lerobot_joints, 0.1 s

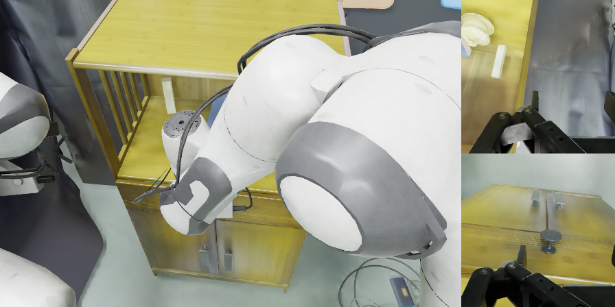R joints 70 20 -19 -135 -3 157 47, 350 92 194, 14 -3 -99, -12 99 -4, 88. L joints -15 -54 24 -163 -137 202 142, 338 424 440, 75 6 -66, -17 98 -9, 70. Camera -127 -38 960, 65 8 -75, 13 -99 0
{"right_j1.pos": 70.1, "right_j2.pos": 20.4, "right_j3.pos": -19.3, "right_j4.pos": -134.9, "right_j5.pos": -3.4, "right_j6.pos": 157.3, "right_j7.pos": 47.3, "right_grip.pos": 100, "left_j1.pos": -14.6, "left_j2.pos": -53.8, "left_j3.pos": 23.6, "left_j4.pos": -163.4, "left_j5.pos": -136.7, "left_j6.pos": 202.4, "left_j7.pos": 141.8, "left_grip.pos": 80}

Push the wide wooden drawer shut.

{"done": true}
